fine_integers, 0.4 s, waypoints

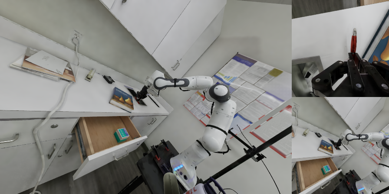R 620 82 65, 1 -1 -100, 20 98 -1, 11. Camera 156 789 374, 49 -83 -26, -59 -54 61
61965,8242,6544,3115,31194,-157,1077

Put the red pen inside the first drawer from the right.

58677,14103,11991,3005,31289,-42,0
